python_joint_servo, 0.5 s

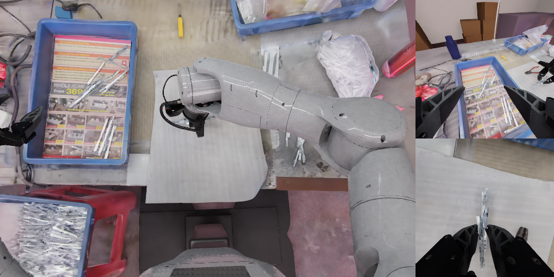R joints -31 -75 -1 -76 6 47 53, 379 35 46, -2 13 -99, 99 15 0, 18. L joints 106 -70 -139 -113 9 37 -75, 361 410 247, 77 -30 -57, -36 -93 -1, 79. Camera 147 1 866, 21 0 -98, -2 -100 0
right.servo_j([-0.539, -1.311, -0.023, -1.329, 0.113, 0.828, 0.927])
right.gripper.move(0.018)
left.servo_j([1.851, -1.218, -2.420, -1.971, 0.155, 0.653, -1.317])
left.gripper.move(0.079)

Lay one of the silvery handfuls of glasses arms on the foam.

right.servo_j([-0.616, -1.386, 0.054, -1.276, 0.142, 0.969, 0.833])
right.gripper.move(0.000)
